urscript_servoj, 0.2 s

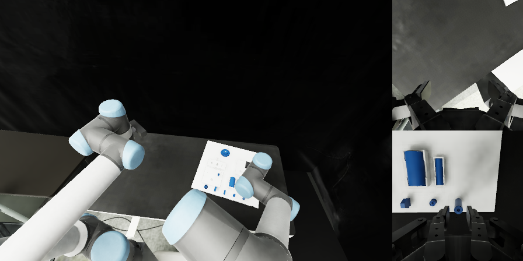R joints -218 -108 145 -127 -90 -23, 302 -320 84, -1 0 -100, -27 -96 0, 27. L joints -204 -117 115 -90 -89 18, 336 247 307, 3 0 -100, -68 -74 -2, 85. Camera -127 -43 964, 70 1 -71, 3 -100 3
servoj([-3.8111, -1.8837, 2.5317, -2.2141, -1.5762, -0.3989]) # right
rq_move(173) # right
servoj([-3.5692, -2.0354, 2.0153, -1.5698, -1.5576, 0.3129]) # left
rq_move(0) # left

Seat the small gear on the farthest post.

servoj([-3.8120, -1.8829, 2.5317, -2.2140, -1.5762, -0.3999]) # right
